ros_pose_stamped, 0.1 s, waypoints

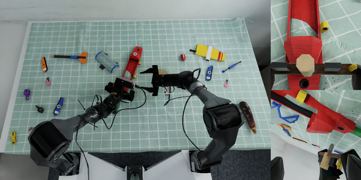R 369 -45 108, 26 79 -56, -91 1 -41, 65. L 345 47 78, 65 -27 -71, -39 -92 0, 81. Camera 6 0 928, 36 -1 -93, -2 -100 0
right_pose: {position: {x: 0.3686, y: -0.0451, z: 0.1081}, orientation: {x: -0.684, y: 0.558, z: 0.170, w: 0.438}}
right_gripper: {position: 0.0647}
left_pose: {position: {x: 0.3451, y: 0.0475, z: 0.0780}, orientation: {x: 0.905, y: -0.185, z: 0.375, w: 0.075}}
left_gripper: {position: 0.0811}

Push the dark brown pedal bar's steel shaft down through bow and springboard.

right_pose: {position: {x: 0.3684, y: -0.0451, z: 0.1077}, orientation: {x: -0.683, y: 0.557, z: 0.174, w: 0.439}}
left_pose: {position: {x: 0.3412, y: 0.0506, z: 0.0644}, orientation: {x: 0.909, y: -0.180, z: 0.368, w: 0.068}}
left_gripper: {position: 0.0690}
